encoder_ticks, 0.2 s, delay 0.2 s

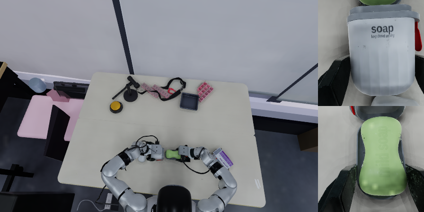R joints -50 -49 54 5 31 19 51, 271 -41 20, -2 73 -68, 100 -1 -3, 55. L joints -67 63 -74 -3 -35 25 -49, 271 89 23, -1 -50 -87, -100 1 1, 67. Camera 71 57 1116, 42 2 -91, 6 -100 0
1480,1487,2667,2110,2404,2261,2629,55,1286,2760,1206,2019,1649,2329,1496,67

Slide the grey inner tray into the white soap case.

1463,1514,2671,2097,2404,2295,2608,14,1286,2760,1206,2019,1649,2329,1496,26
